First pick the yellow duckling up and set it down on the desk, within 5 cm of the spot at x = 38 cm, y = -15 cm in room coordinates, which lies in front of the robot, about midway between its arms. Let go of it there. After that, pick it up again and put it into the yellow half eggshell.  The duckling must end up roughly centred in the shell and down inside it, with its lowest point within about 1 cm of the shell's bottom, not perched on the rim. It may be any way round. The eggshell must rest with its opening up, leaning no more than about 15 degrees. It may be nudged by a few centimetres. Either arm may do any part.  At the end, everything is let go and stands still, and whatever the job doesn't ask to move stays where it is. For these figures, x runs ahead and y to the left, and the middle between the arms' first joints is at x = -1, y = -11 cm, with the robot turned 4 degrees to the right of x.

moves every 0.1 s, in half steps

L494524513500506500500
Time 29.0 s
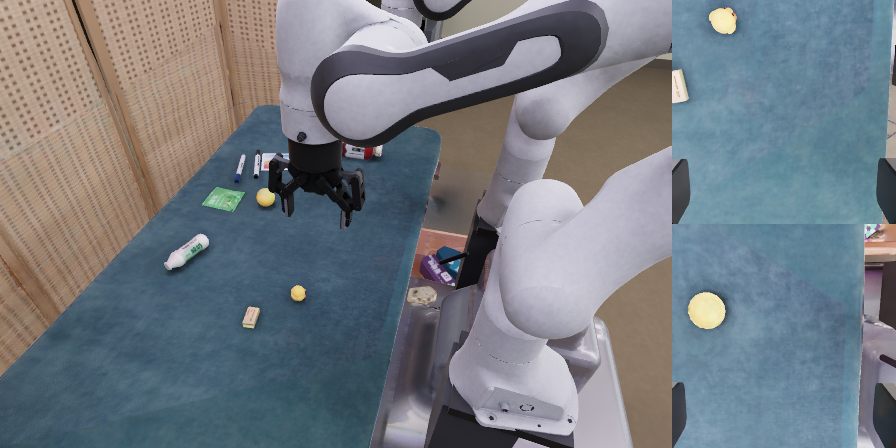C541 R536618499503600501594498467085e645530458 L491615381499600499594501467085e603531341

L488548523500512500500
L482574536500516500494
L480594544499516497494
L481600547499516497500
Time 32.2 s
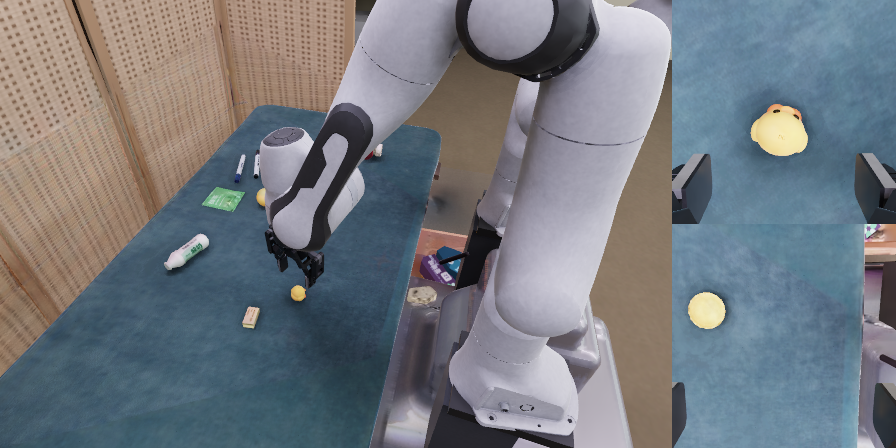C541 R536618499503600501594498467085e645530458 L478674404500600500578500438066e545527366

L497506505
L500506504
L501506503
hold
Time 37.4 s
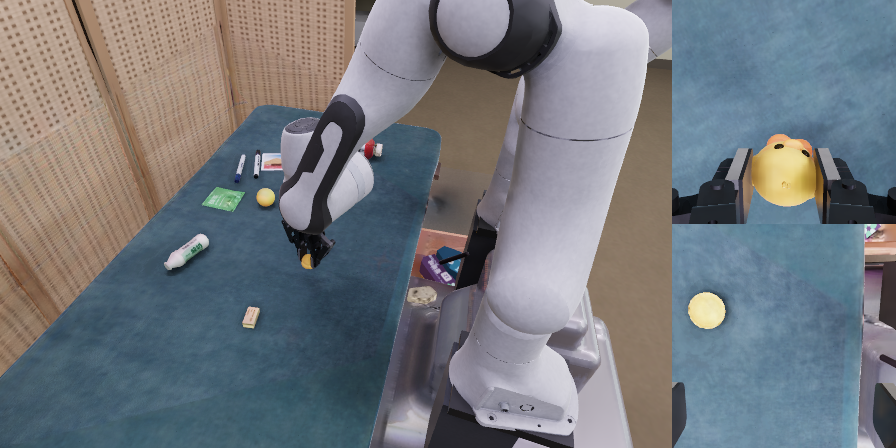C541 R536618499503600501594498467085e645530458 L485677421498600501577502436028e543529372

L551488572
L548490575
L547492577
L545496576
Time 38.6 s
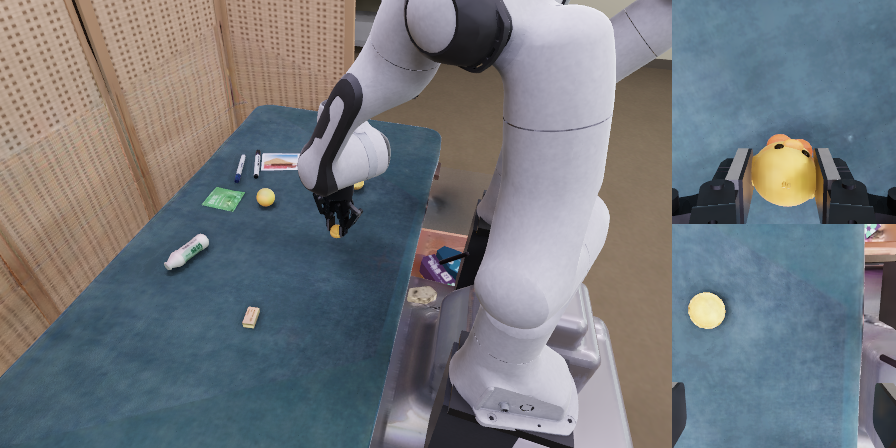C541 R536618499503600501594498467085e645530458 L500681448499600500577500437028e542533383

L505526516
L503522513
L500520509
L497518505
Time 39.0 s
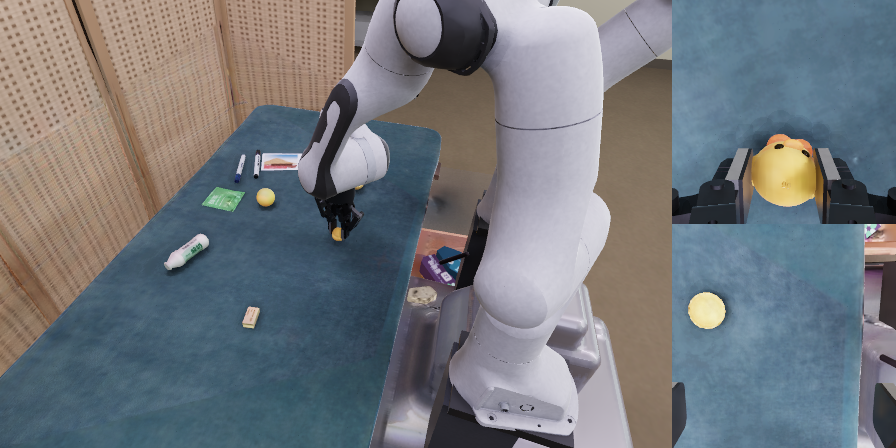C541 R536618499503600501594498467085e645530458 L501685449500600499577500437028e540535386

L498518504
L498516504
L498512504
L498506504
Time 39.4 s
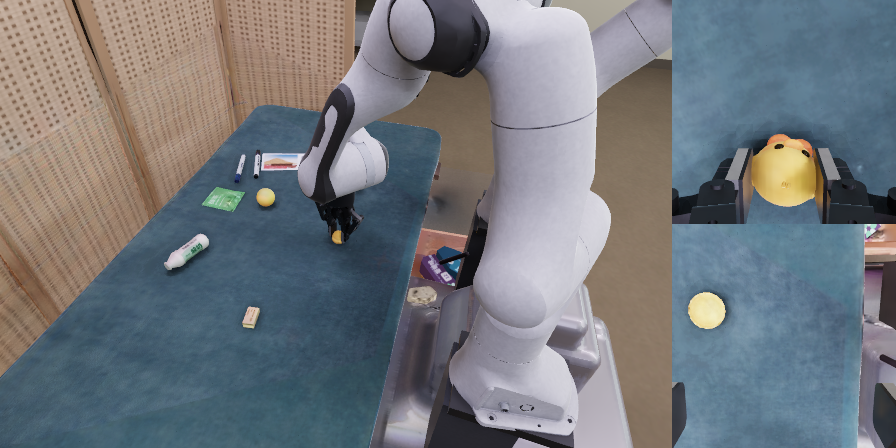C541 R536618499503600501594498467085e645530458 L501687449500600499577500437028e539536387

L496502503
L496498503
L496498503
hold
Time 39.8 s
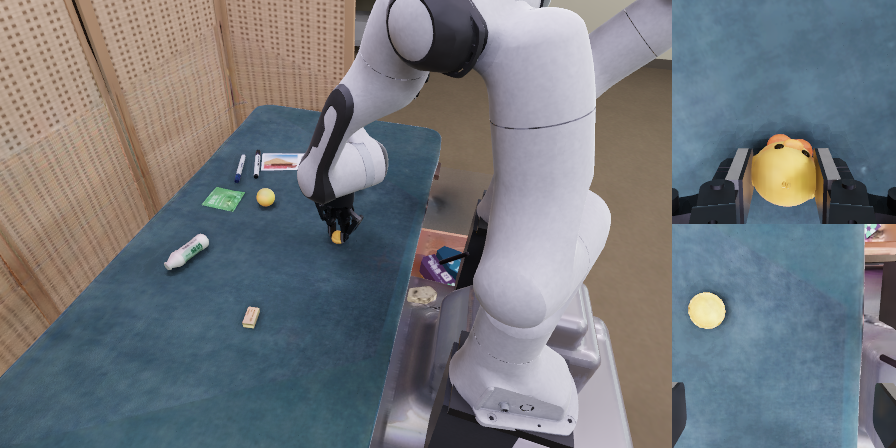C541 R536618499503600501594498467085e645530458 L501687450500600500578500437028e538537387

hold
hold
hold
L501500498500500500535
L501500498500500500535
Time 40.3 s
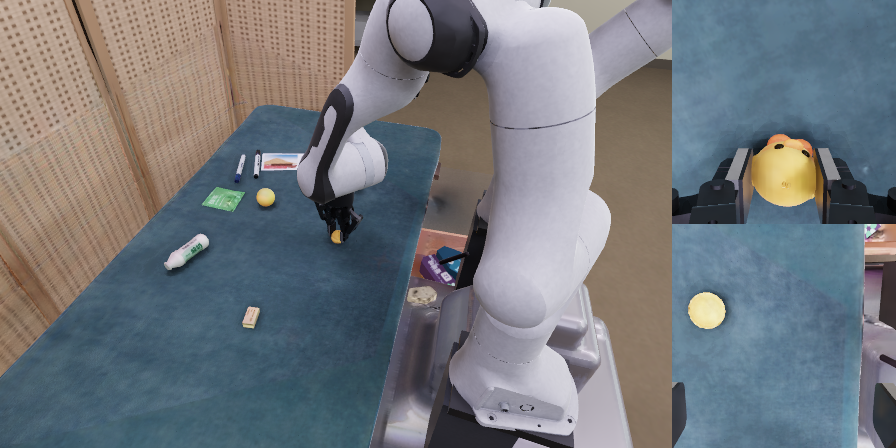C541 R536618499503600501594498467085e645530458 L501687450500600500578500437032e538537387

L501500498500500500535
L501500498500500500527
L501500498500500500519
L501500498500500500511
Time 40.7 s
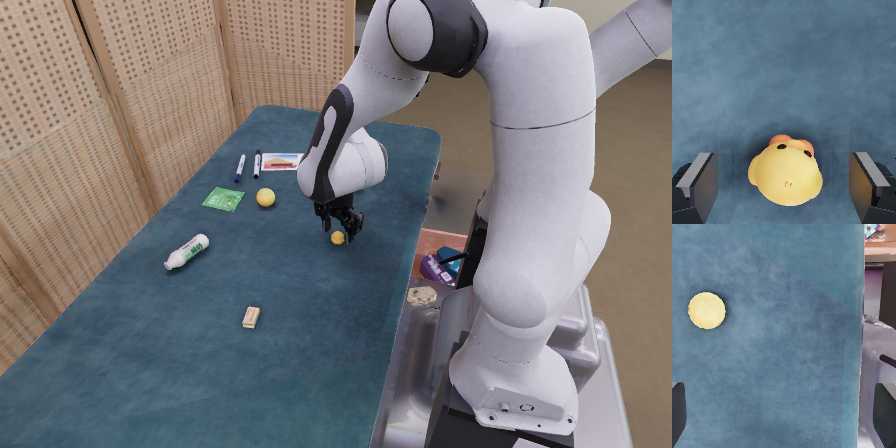C541 R536618499503600501594498467085e645530458 L501687450500600500578500437062e538537387

hold
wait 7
L500478500
L500454500
R491514487500504500500 L501426494
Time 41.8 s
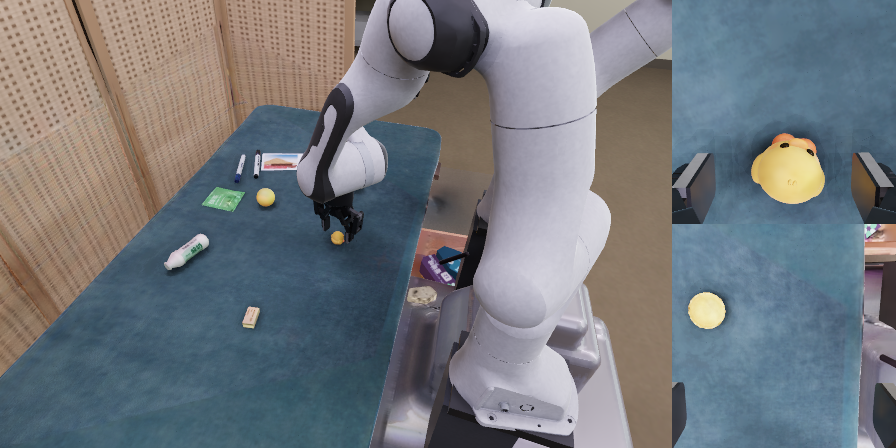C541 R536618499503600501594498467085e644530457 L500686450499600500578501437063e539536386

R480528472500508500500 L500400487
R477534466500508500500 L504400482
R466550452499510502495 L504400462
R460562442497510501495 L504406442
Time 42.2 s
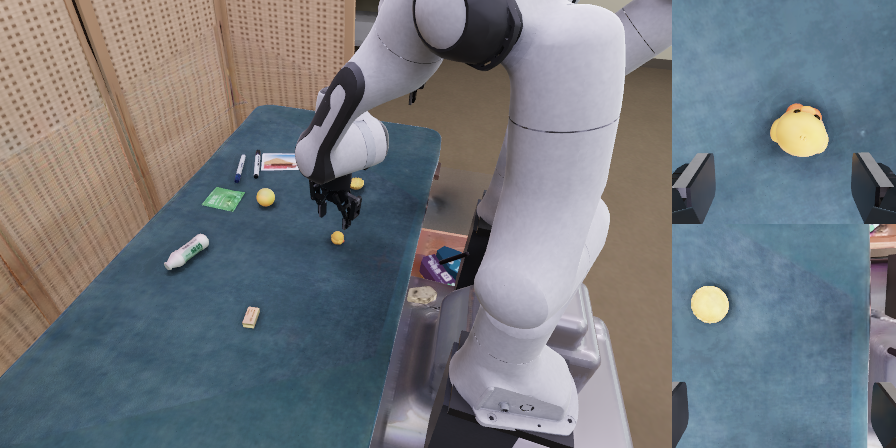C541 R533621495502600501593499464082e642530458 L498674450498600500578502437063e545531380

R456570436497512501500 L505410427
R453574432498512499500 L503414417
R452576431498512499500 L504418411
R450576430498512499500 L505422409
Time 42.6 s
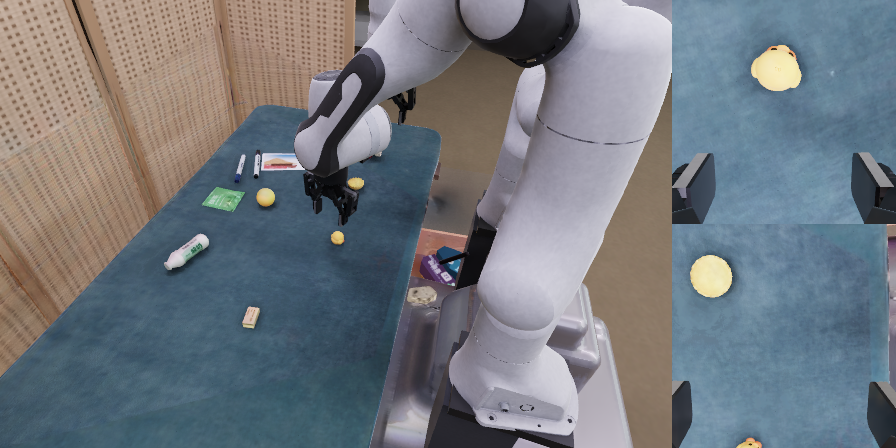C541 R527629486502600502591499459080e636527459 L496664440498600499578501438063e553526371

R450578430497512501495 L503424408
R451578429497514501495 L502424407
R452578429496514500500 L502424407
R453578428496514498500 L503424410
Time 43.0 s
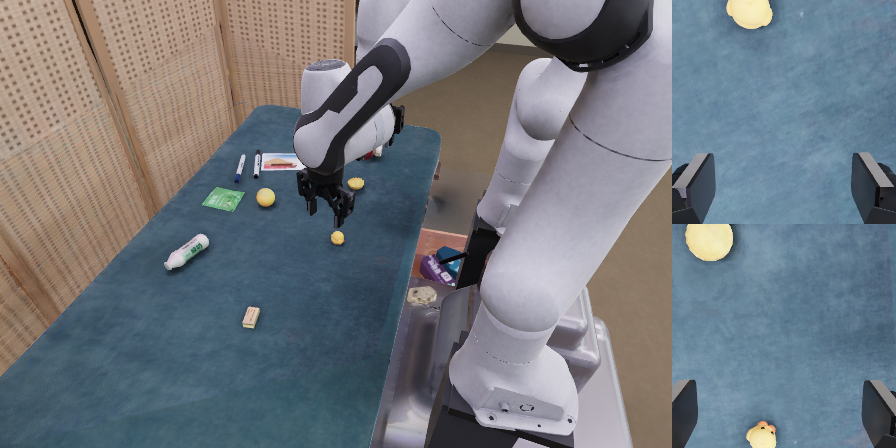C541 R520639477501600502589500455075e626524461 L493655428498600498578501438063e562523362

R451578429496512498500 L504426411
R449576428496512498500 L505428413
R445574426496512500495 L507428414504502496500
R442574424496514500495 L507428414504502496500
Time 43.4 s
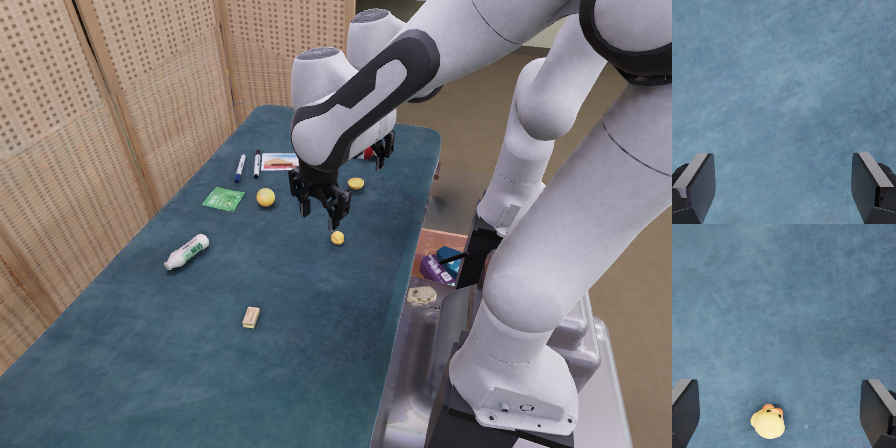C541 R514648468500600502587501450072e615523463 L490646416498600498578500438063e571523353

R442574424496514500500 L507428414504504496500
R443576427496512498500 L506428416504504497500
R444578429496512498500 L504430415
R444580432498512499500 L504430415
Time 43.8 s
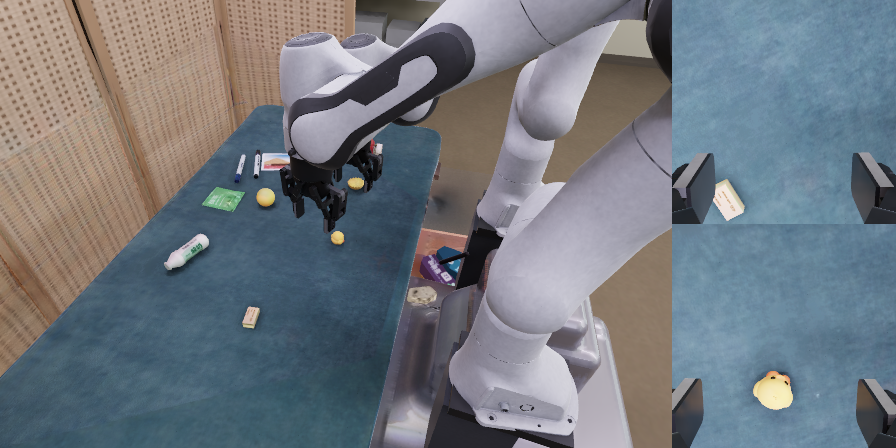C541 R508657459500600501584501445070e602523465 L488636405499600499579500438063e580524346

R451582442498512499495 L505436418
R458580450498510499495 L506442425
R464574460499508497500 L507450436
R470566467498508499500 L509458446
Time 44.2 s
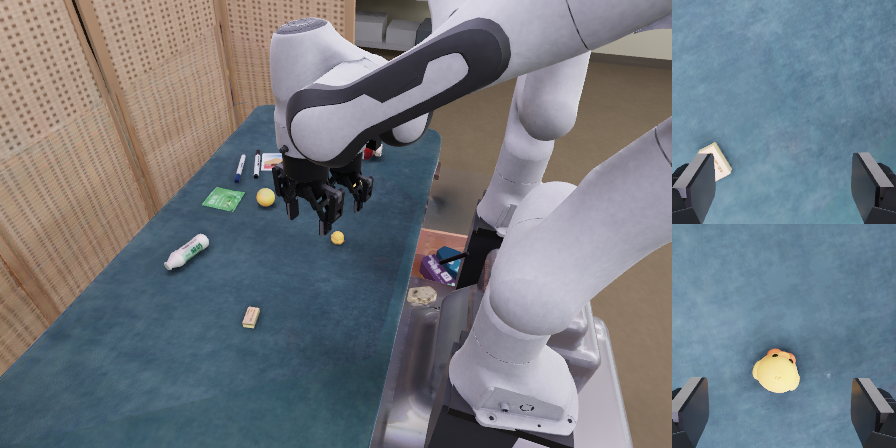C541 R503666453500600501581500441065e589526468 L486629395499600500579501439063e587525342

R475550474 L511468461
R481542479 L510472467
R487538487500506500500 L510476471
R487534489 L509476473
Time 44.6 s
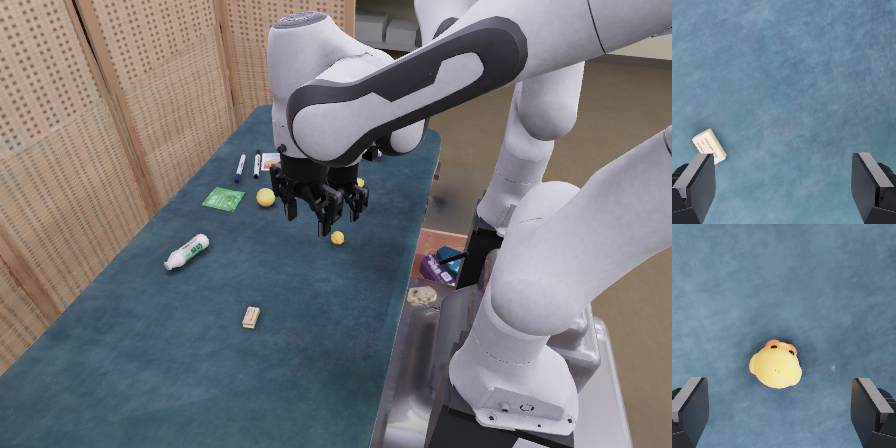C541 R502671451500600500579500439065e583528469 L486626391498600500579501439063e589526340

R488534492 L507476472
R488534492500504500500 L506476474
R490534493500506500500 L506474474
R490532493 L505474476
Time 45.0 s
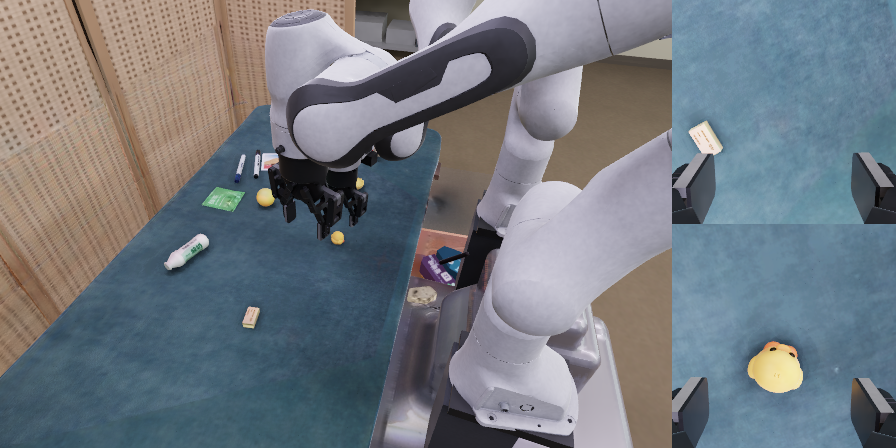C541 R502674450501600500578500437065e580529470 L486625388498600500579501439063e591527339

R490528493 L507476481
R490522493 L507480486
R491516496 L508482488
R491514496 L509484491
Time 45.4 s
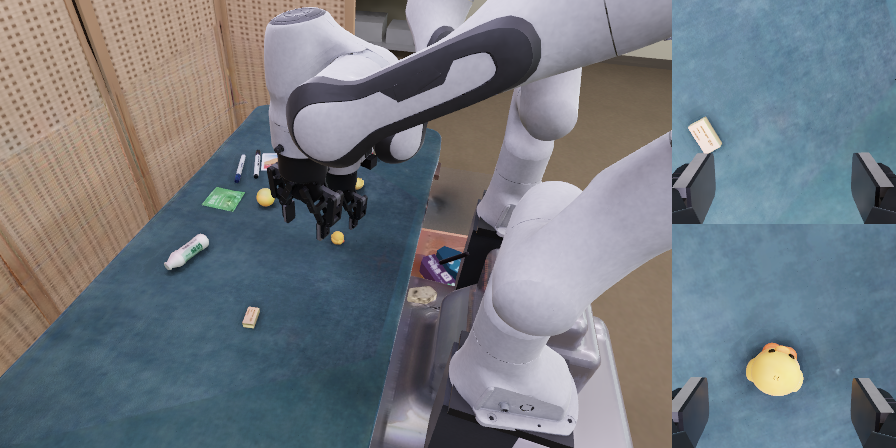C541 R501675450501600500577499437065e578530470 L486624387498600500579501439063e591527339

R491512496 L509484491
R494512495 L509484491
R496510496 L506486492
R496506498 L504490496
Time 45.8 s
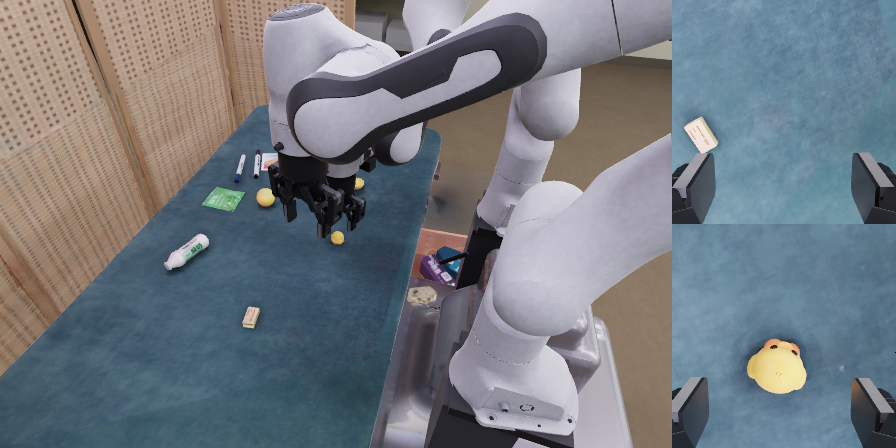C541 R501677450500600500577500437065e577530470 L486623386499600500578500437063e592527339

L503494499
hold
L503502504
L502504505
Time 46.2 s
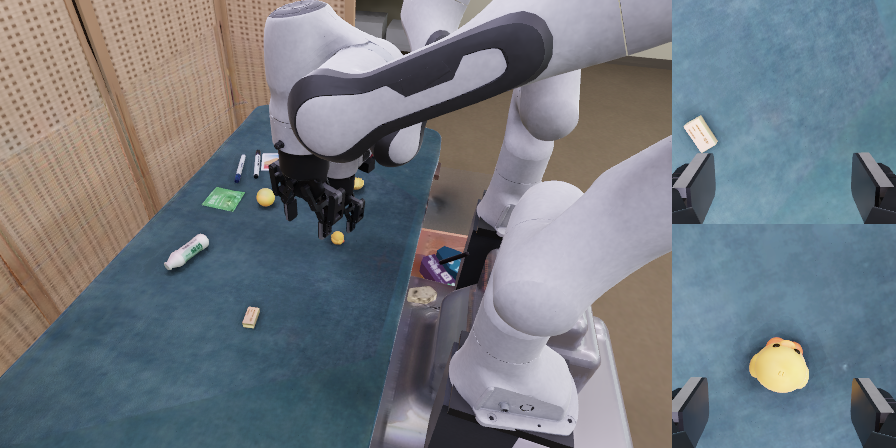C541 R500677450500600500577500436065e576531471 L487622386499600500577500436063e593527338

L501504503
L501504503
hold
L501504503
L501504503
L501504503
L501504503
L501504503
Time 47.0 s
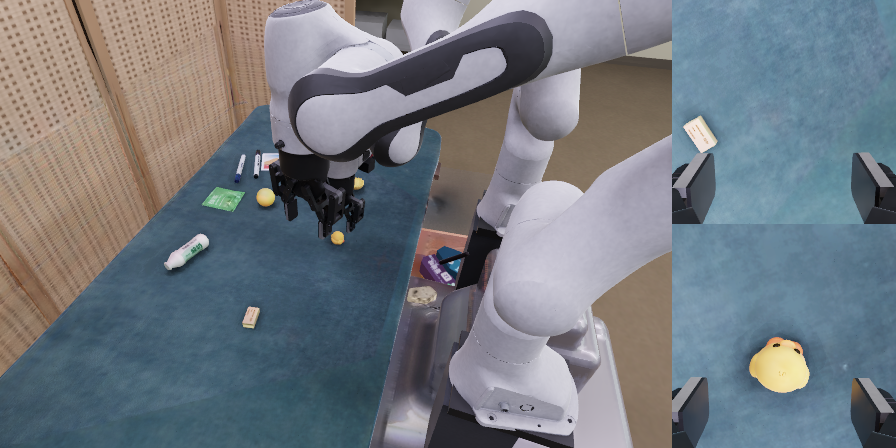C541 R500677450500600500577500436065e576531471 L487622386499600499577500436063e593527339

hold
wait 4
R502512501500502500500
R502526501500504500500
R503528499
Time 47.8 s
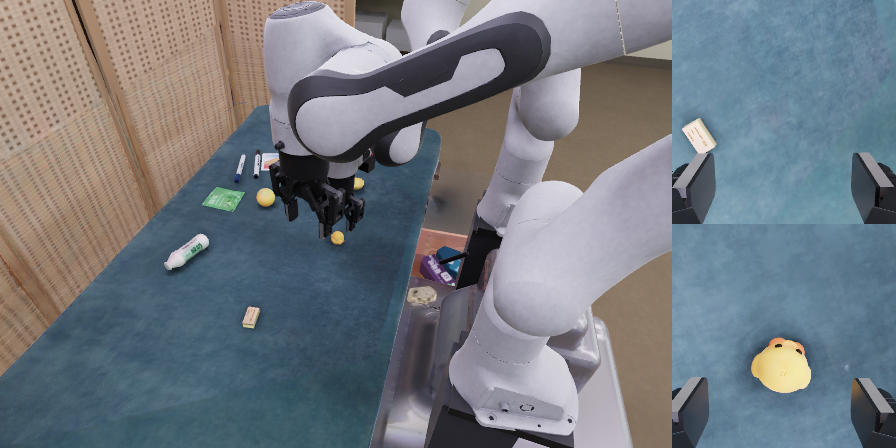C541 R500677450500600501577500436065e576531471 L487622386500600500577500437063e593527339

R503536499500506500500
R502540496
R502542496
R500540496497506501500
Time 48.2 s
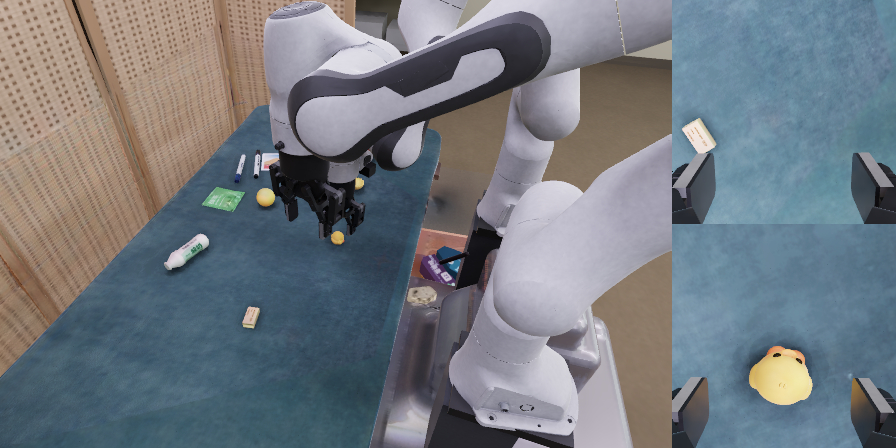C541 R500680450500600501576501435065e574532471 L487622386500600500577500437063e593527339

R499536497497506501500
R499536497
R499536497
R499532497
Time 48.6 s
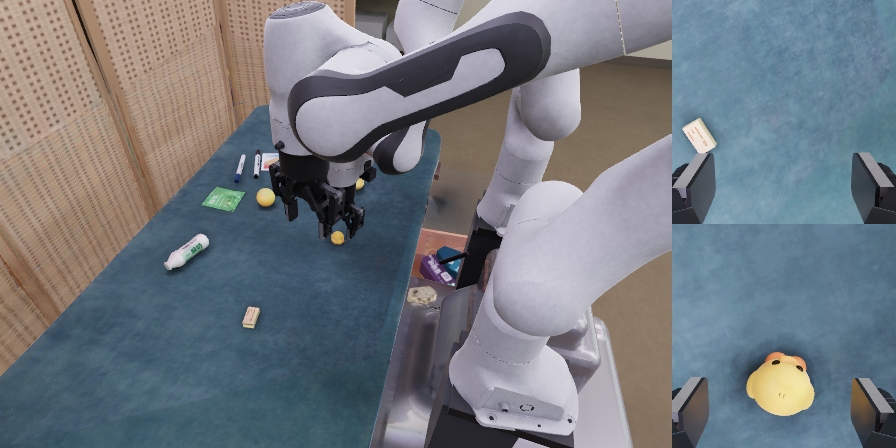C541 R501683450499600501575501434065e571533471 L487622386500600500577500437063e593527339

R497526496
R497522496
R496518496
R495516497
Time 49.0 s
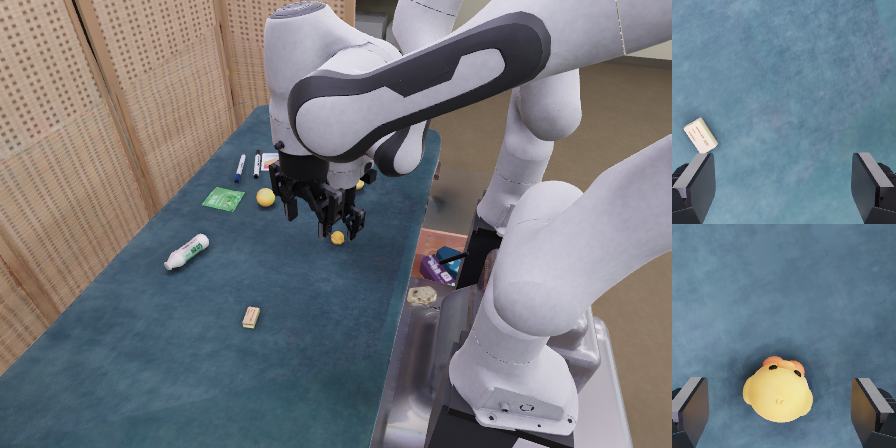C541 R501685450499600501575501434065e570534471 L487622386499600500577500437063e593527339

R495516497
R496514498
R495510497
R495506497
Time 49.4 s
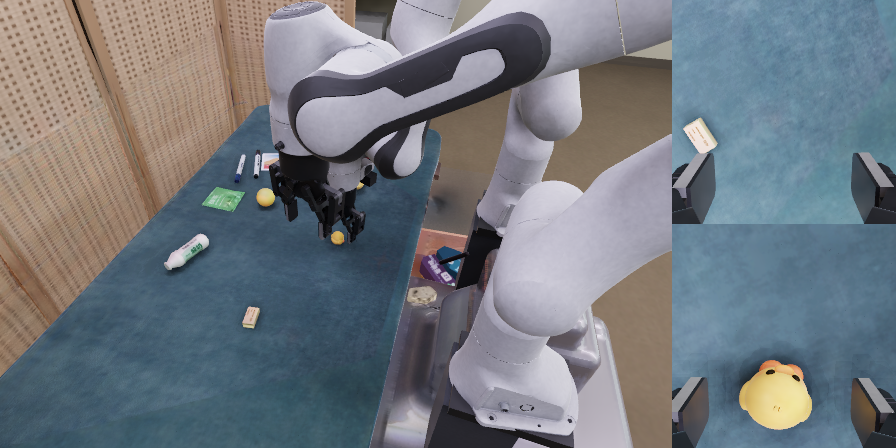C541 R501686450500600500574500433065e569535471 L487622386499600500577500437063e593527339

R494502499
R496498500
hold
hold
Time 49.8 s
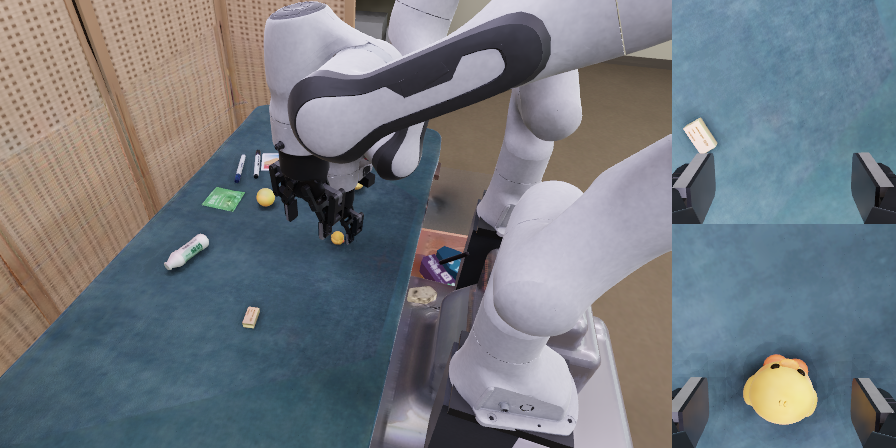C541 R500687450499600500574500433065e568535471 L487622386499600500577500437063e593527339

hold
hold
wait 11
R502498501501500498460
R502498501501500498460
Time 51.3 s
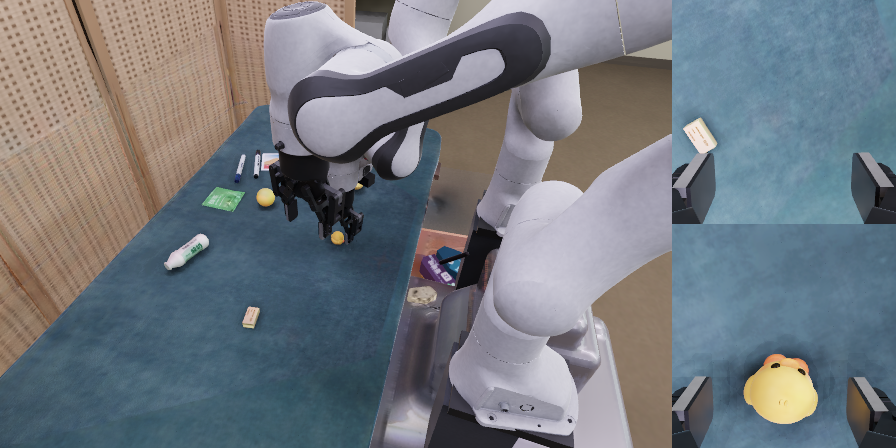C541 R500687450499600500574500433057e568535471 L487622386499600500577500437063e593527339

R502498501501500498460
R502498501501500498460
R502498501501500498460
R502498501500500500467
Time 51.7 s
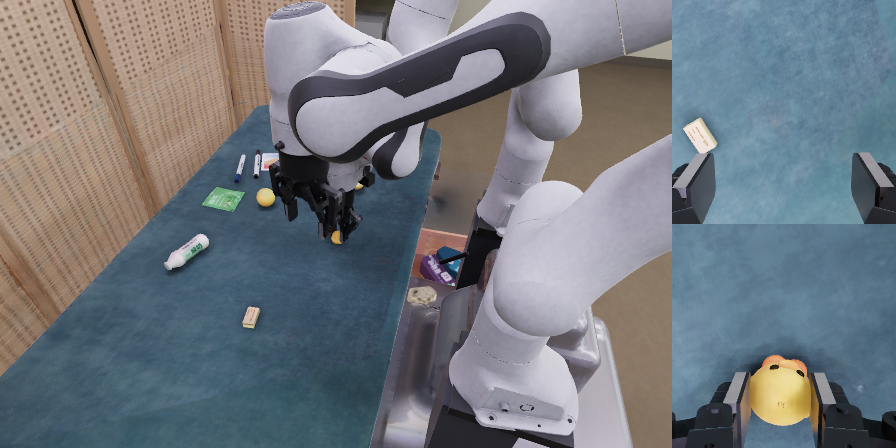C541 R500687450500600500574500433027e568535471 L487622386499600500577500437063e593527339

R501498498500500500473
R501498498500500500473
R501500498498500499473
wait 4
R501480503
R500458504
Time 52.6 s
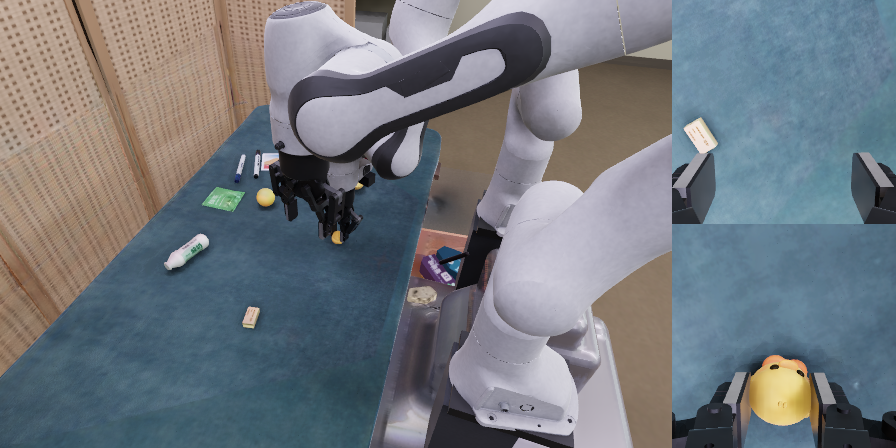C541 R500686449500600500574500433027e569534471 L487622386499600500577500437063e593527339

R506440532
R512426557
R521444584
R529466599
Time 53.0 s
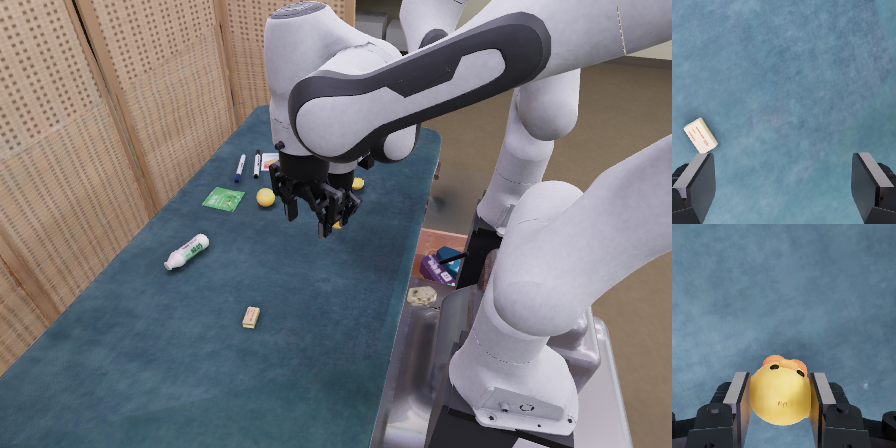C541 R500677457500600499574499433027e577531472 L487622386499600500577500437063e593527339

R533488604
R528500574
R524504572
R521504575
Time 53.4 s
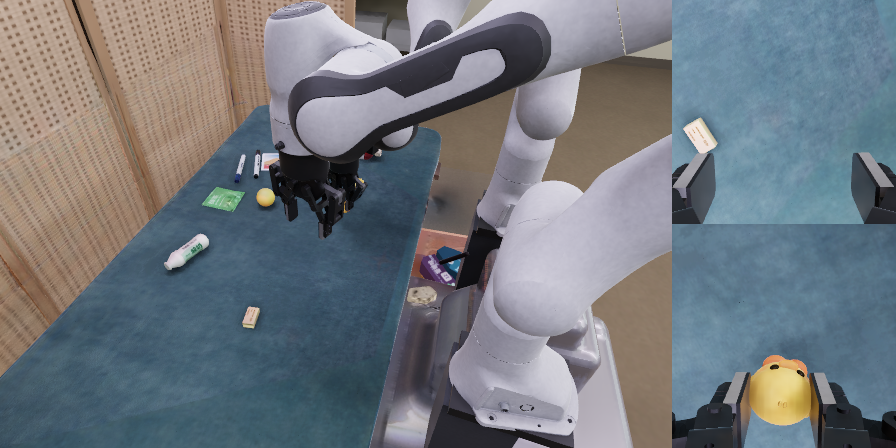C541 R504677469502600500574499433027e581529474 L487622386499600500577500437063e593527339

R521502589
R514502574
R515502577
R516502580
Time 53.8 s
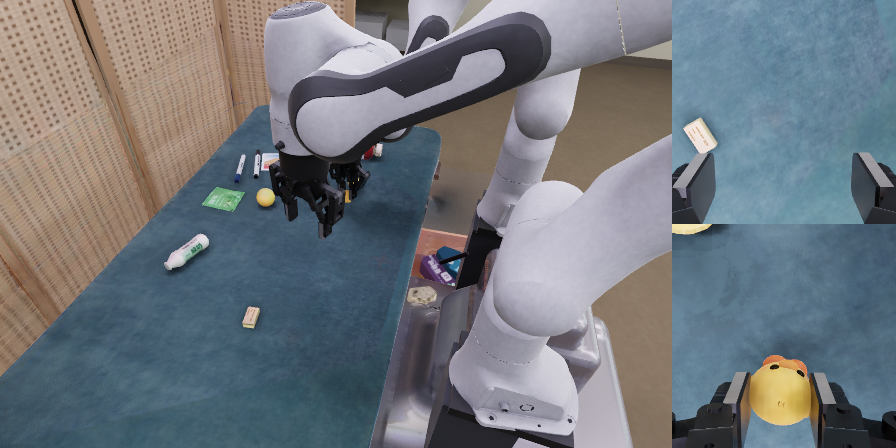C541 R507677480503600500574498433027e582528477 L487622386499600500577500437063e593527339

R517502587
R514502572501500507490
R511502568501500507490
R509502558501500507490
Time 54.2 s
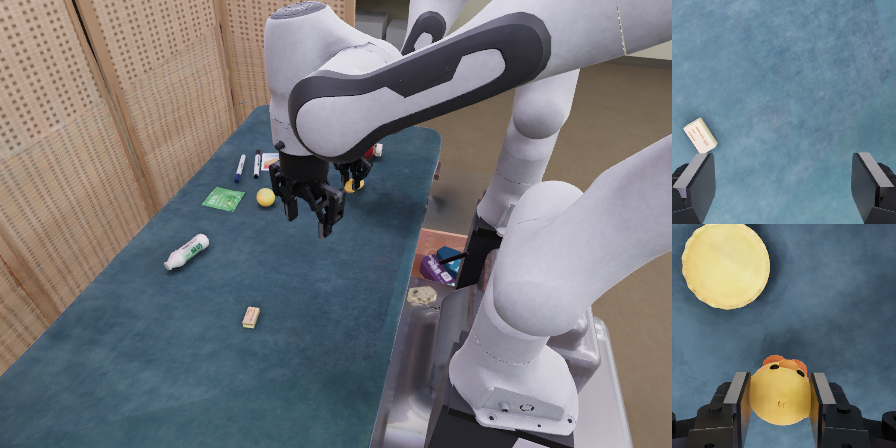C541 R510677491503600500574498433027e583528479 L487622386499600500577500437063e593527339

R507502553501500507490
R506502550501500507490
R505502540501500507490
R503504535501500507490
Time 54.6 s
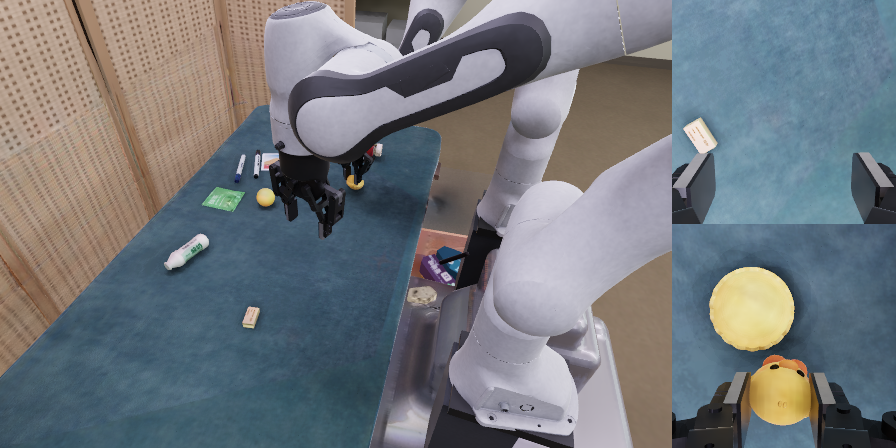C541 R511677498503600500574498433027e584528481 L487622386499600500577500437063e593527339

R501504530501500507490
R500504527502500505490
R500504527
R500504527
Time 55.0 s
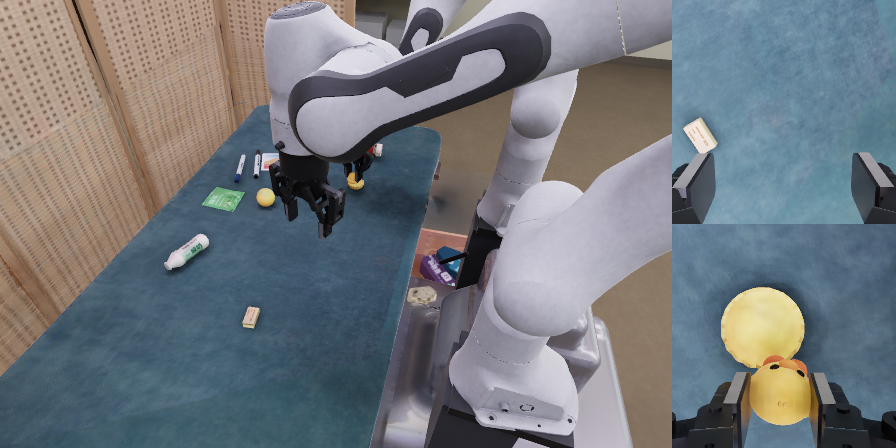C541 R512677500503600500574498433027e584528481 L487622386499600500577500437063e593527339

R499504529
R499504524
R497504519
R496504513501500507490
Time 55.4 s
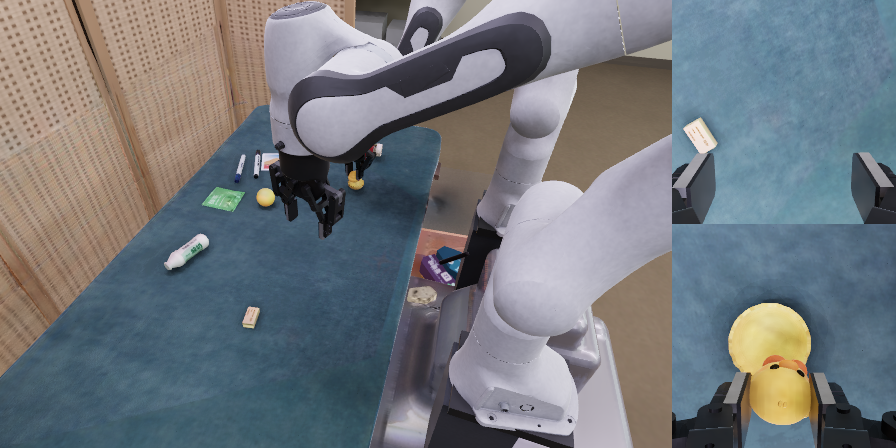C541 R512677502503600500574498433027e584528482 L487622386499600500577500437063e593527339

R495504511501500507490
R495504511
R498504508
R500506504
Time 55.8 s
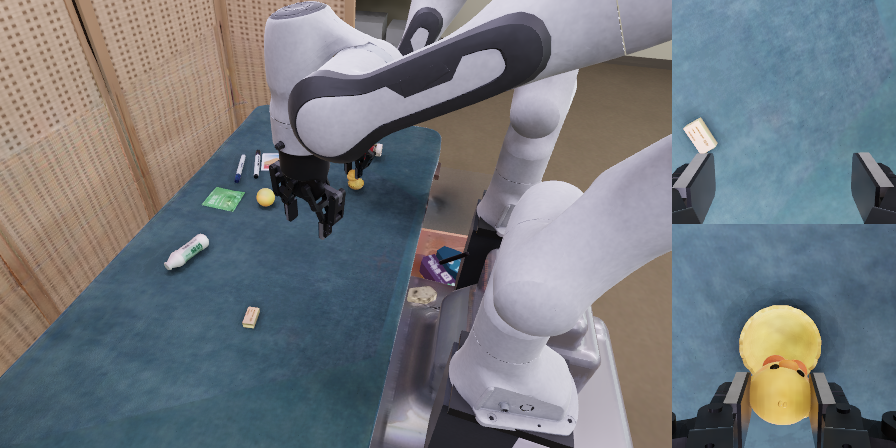C541 R512677504500600500574500433027e584528482 L487622386499600500577500437063e593527339

R500504500
R498504499
hold
hold
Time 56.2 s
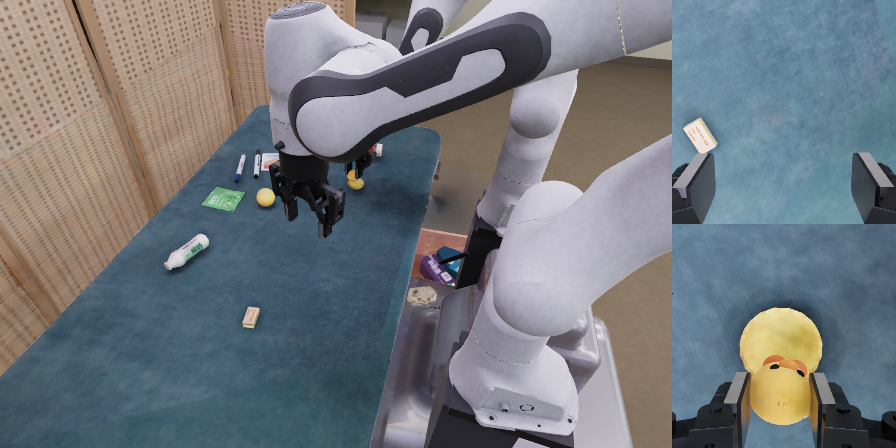C541 R512678504499600500574501433027e584528482 L487622386499600500577500437063e593527339

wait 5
R505506507
R513508515
R513508515
R513514513
R511518510
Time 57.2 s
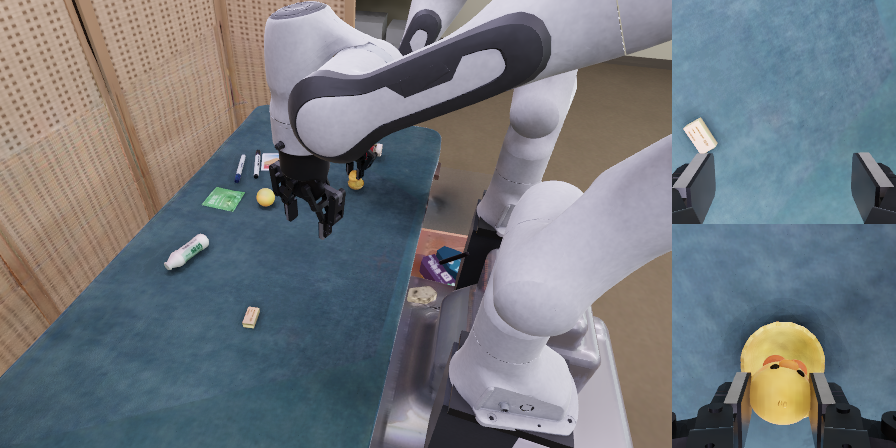C541 R513679505499600500574500433027e583529483 L487622386499600500577500437063e593527339

R509520504
R509522504
R507520504
R506518505
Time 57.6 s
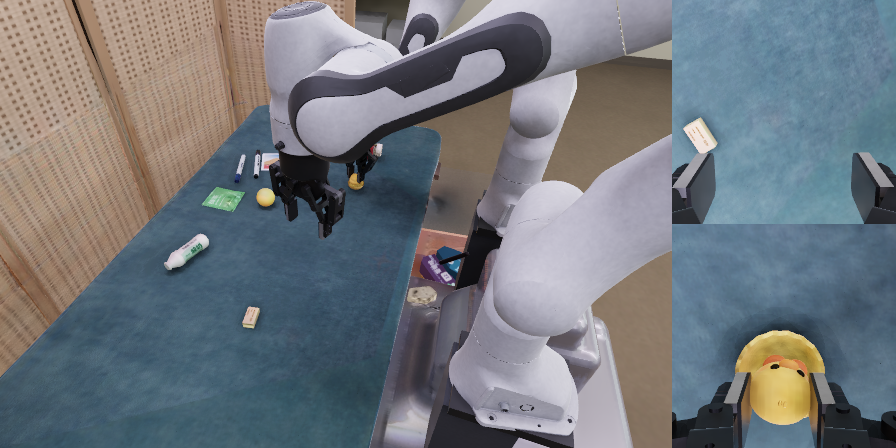C541 R514682506499600499573500432027e581530485 L487622386499600500577500437063e593527339

R504518504
R504512504
R503508504
R503502504
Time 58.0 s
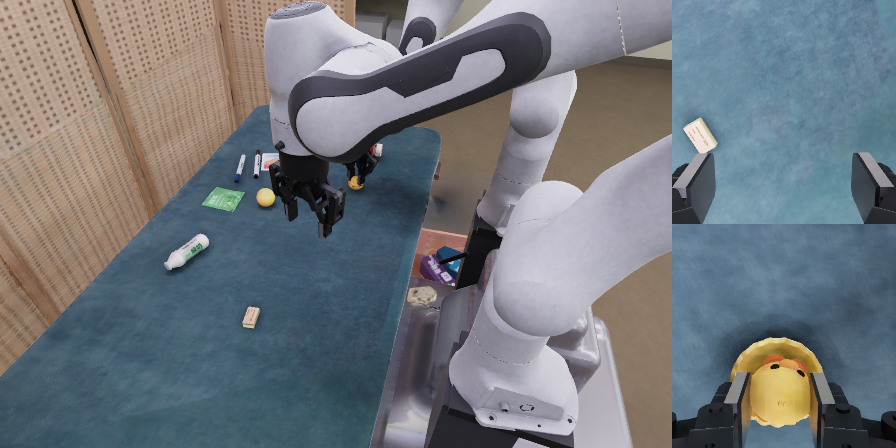C541 R514684506499600499573500432026e579531486 L487622386499600500577500437063e593527339

R502500505
R502498505
R502498505
hold
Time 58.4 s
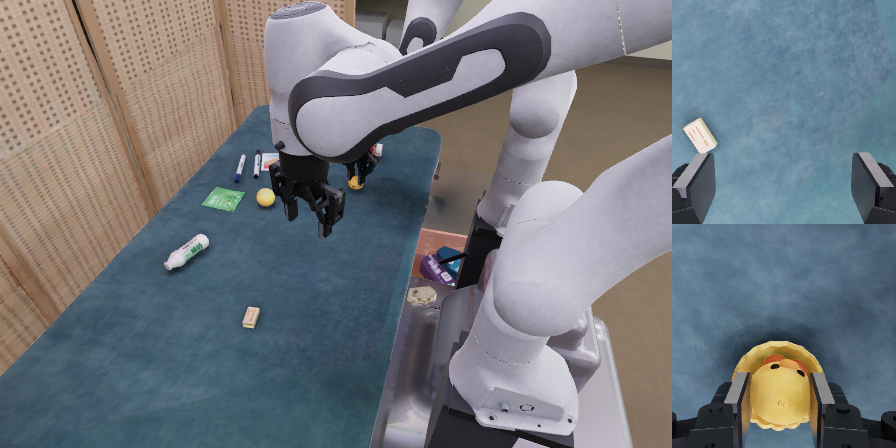C541 R514684506499600499574500433026e579531486 L487622386499600500577500437063e593527339

hold
hold
hold
hold
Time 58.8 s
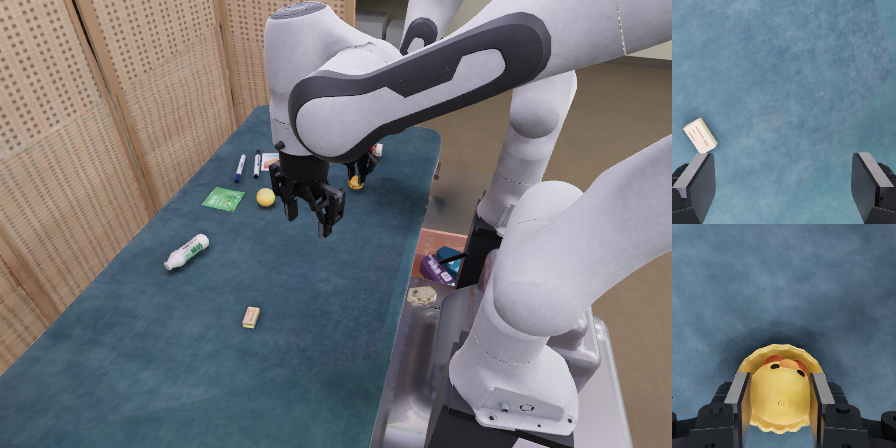C541 R514684506500600500574500433026e579531486 L487622386499600500577500437063e593527339

R499498497501502498529
R499498497500500500529
R499498497500500500529
R499498497500500500520
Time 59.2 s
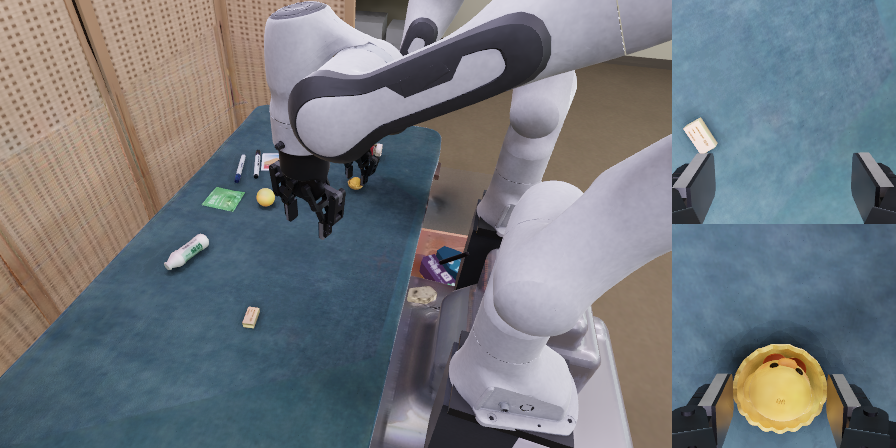C541 R514684506500600500574500433048e579531486 L487622386499600500577500437063e593527339

R499498497500500500511
hold
hold
hold
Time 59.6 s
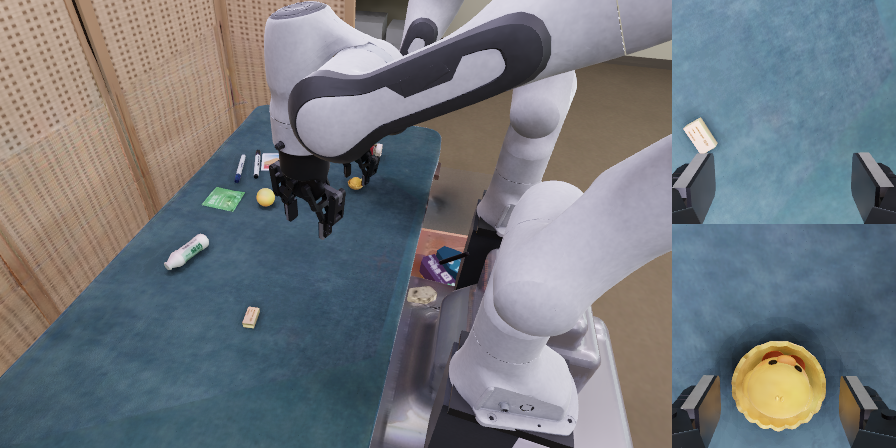C541 R514684506500600500574500433055e580531486 L487622386499600500577500437063e593527339

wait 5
R500486500
R500472500
R502450501
R505430498
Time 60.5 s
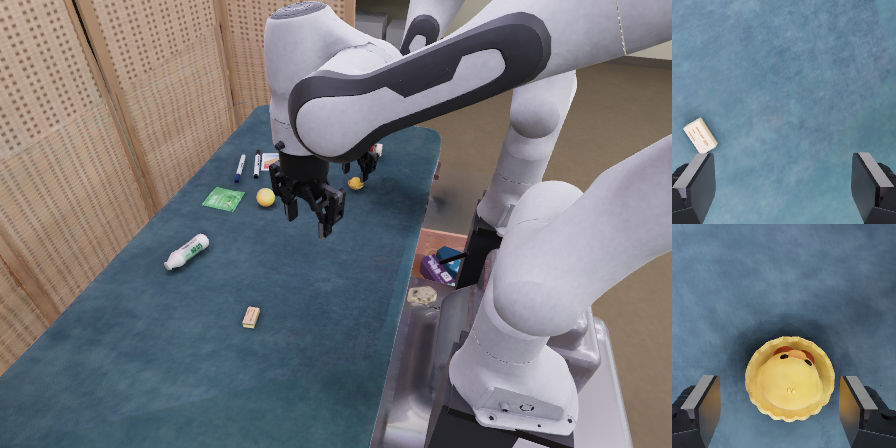C541 R513681507498600501573502432055e582529484 L487622386499600500577500437063e593527339

R508410493
R511396492
R512398490
R513408491497496496500
